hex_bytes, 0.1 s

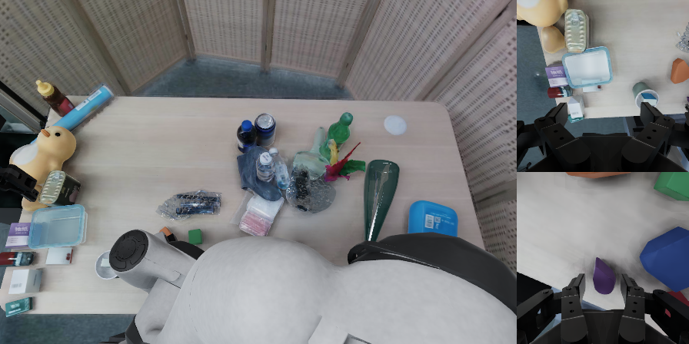R -159 821 1, 11 98 -18, 86 -1 51, 42. L -467 574 171, -1 98 -17, 100 0 -6, 85. Camera 854, 2 93 36, 100 -2 0

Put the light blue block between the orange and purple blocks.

7D281A7EE8008008007E4800800800800800800000
